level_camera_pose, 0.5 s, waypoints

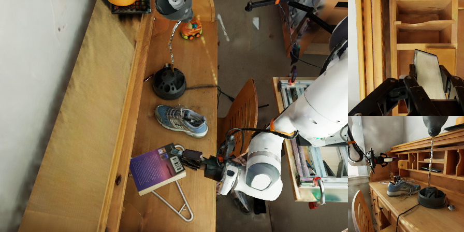R -13 792 251, -94 -2 35, -3 100 -2, 32. Camera 1052, -2 90 44, 100 2 0
R497698313406498535497600498032

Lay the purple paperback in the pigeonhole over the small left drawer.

R495693313409500541500600500020
